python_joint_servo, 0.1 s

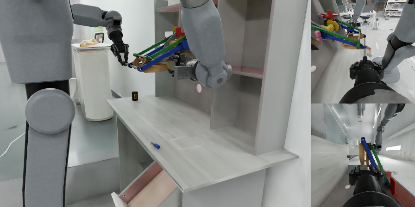R joints 28 57 -116 81 -29 31 63, 471 10 287, -1 100 -2, 1 2 100, 41. L joints 141 -1 -93 -109 -43 8 68, 341 232 275, 1 -71 -71, -100 0 -1, 22. Camera 25 -881 410, 38 88 -28, 92 -40 0
right.servo_j([0.489, 1.001, -2.021, 1.405, -0.507, 0.537, 1.106])
right.gripper.move(0.041)
left.servo_j([2.468, -0.014, -1.617, -1.903, -0.756, 0.138, 1.184])
left.gripper.move(0.022)

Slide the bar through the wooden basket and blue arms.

right.gripper.move(0.000)
left.servo_j([2.469, -0.005, -1.616, -1.912, -0.761, 0.149, 1.172])
left.gripper.move(0.000)
